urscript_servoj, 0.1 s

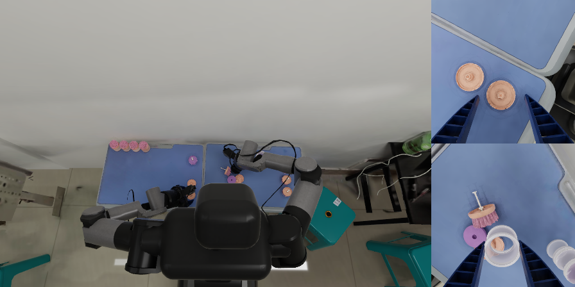R joints -64 -46 80 -94 116 -62 109, 359 -121 93, 9 10 -99, 75 -66 0, 46. L joints -14 65 -64 -117 -153 -32 -96, 215 152 50, 24 -44 -87, -88 -47 0, 65. Camera 19 -4 1364, 36 0 -93, -1 -100 -1
servoj([-1.1251, -0.8051, 1.4026, -1.6329, 2.0213, -1.0745, 1.8991]) # right
rq_move(140) # right
servoj([-0.2385, 1.1420, -1.1231, -2.0422, -2.6644, -0.5504, -1.6691]) # left
rq_move(92) # left

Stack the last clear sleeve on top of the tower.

servoj([-1.1148, -0.8060, 1.3908, -1.6373, 2.0265, -1.0817, 1.8976]) # right
rq_move(255) # right
